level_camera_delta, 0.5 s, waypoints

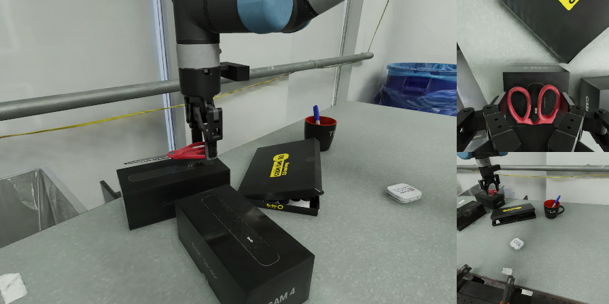R -52 211 506, 1 100 0, 44 0 -90, 67. Camera 322, 0 41 91, 100 1 0

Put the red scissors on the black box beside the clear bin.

R501520498500500500460
